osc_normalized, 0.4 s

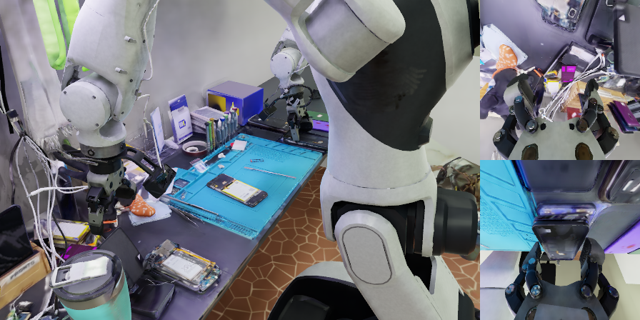R 232 -257 28, -26 1 -97, 1 -100 -1, 79. L 369 431 105, 8 3 -100, -37 93 0, 99. Camera -136 791 549, 44 -75 -49, -87 -50 0

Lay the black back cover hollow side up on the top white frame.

[0.000, 0.000, 0.000, 0.000, 0.000, 0.000, -0.08, 0.095, 0.174, -0.228, 0.077, -0.173, -0.021, -0.09]
